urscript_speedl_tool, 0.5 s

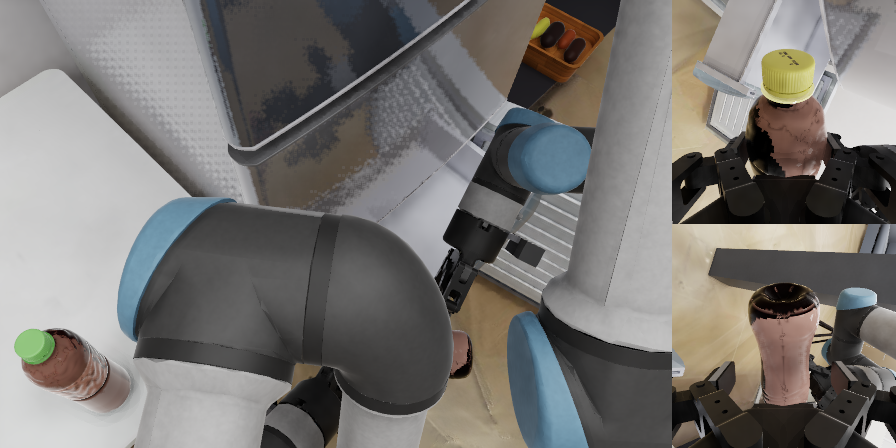R 129 758 243, -43 53 -73, -11 -83 -54, 85. L 41 786 208, 55 45 70, -5 -82 57, 61. Camera 757, 0 89 46, 100 0 0

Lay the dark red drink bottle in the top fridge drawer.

speedl(in_tool([0.000, -0.001, 0.031, 0.00, 0.00, -0.02]), a=5) # right
rq_move(0) # right
speedl(in_tool([0.000, 0.000, 0.000, 0.00, 0.00, 0.00]), a=5) # left
rq_move(190) # left
